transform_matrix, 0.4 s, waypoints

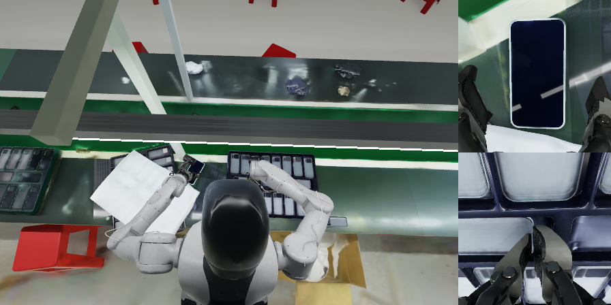R 378 -151 47, -1 1 -100, -3 -100 -1, 1. L 432 229 74, 61 -21 -76, -41 -91 -8, 100. Camera 54 9 1323, 37 0 -93, 3 -100 1
right matrix: 0.999 -0.033 -0.005 0.378 -0.033 -0.999 0.009 -0.151 -0.005 -0.008 -1.000 0.047; gripper: 0.001
left matrix: 0.678 -0.406 0.613 0.432 -0.358 -0.910 -0.207 0.229 0.642 -0.079 -0.763 0.074; gripper: 0.100

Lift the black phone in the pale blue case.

right matrix: 0.999 -0.034 -0.004 0.379 -0.034 -0.999 0.005 -0.152 -0.004 -0.005 -1.000 0.074; gripper: 0.000
left matrix: 0.678 -0.407 0.612 0.431 -0.358 -0.910 -0.208 0.229 0.642 -0.078 -0.763 0.074
